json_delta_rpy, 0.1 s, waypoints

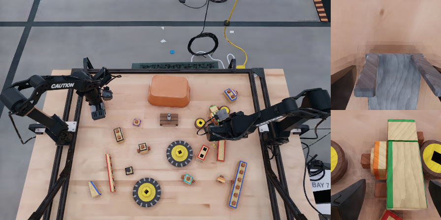R 84 -240 32, 59 10 -80, 38 -91 16, 66. L 161 324 19, 0 -1 -100, -96 -28 0, 74. Camera -298 -4 1021, 41 1 -91, 0 -100 -1

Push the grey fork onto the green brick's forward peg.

{"right": {"position": {"x": 0.1, "y": 0.3, "z": -0.8}, "rotation": {"roll": -0.2, "pitch": -0.3, "yaw": -0.2}, "grip": 0.82}, "left": {"position": {"x": -0.4, "y": 0.1, "z": -1.1}, "rotation": {"roll": 0.1, "pitch": 0.2, "yaw": 0.4}}}
